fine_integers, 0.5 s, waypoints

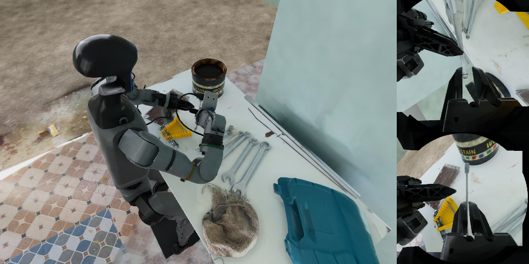R 277 19 91, 24 73 -64, 75 -56 -35, 5. L 269 62 99, 80 -49 -35, -5 54 -84, 18. Camera -66 -517 783, 34 53 -78, 84 -54 0
27729,1868,9144,-21995,-8965,-7217,451,26872,6249,9862,-5923,20155,-10751,1797

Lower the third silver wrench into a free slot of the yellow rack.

26105,2226,8163,-21505,-12308,-6691,0,24770,7025,8296,-4094,22531,-12059,1675
